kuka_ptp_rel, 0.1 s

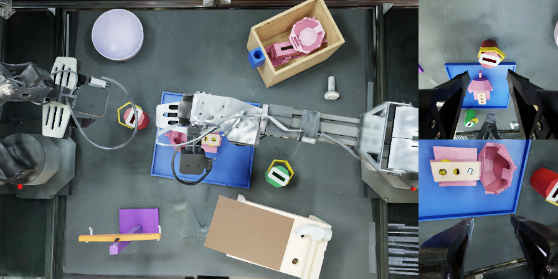R joints -10 29 -23 -1 72 -96, 96 59 134, 4 17 -98, 4 98 18, 44. L joints 38 -31 40 -12 70 48, 113 264 182, -4 -26 -96, 99 -14 0, 46. Camera 0 -8 853, 7 3 -100, 1 -100 -3

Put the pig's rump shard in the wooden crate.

R: PTP_REL {A1 0.46, A2 0.47, A3 -0.38, A4 -0.19, A5 -0.24, A6 0.70}
R: GRIP(44.8)
L: GRIP(45.4)
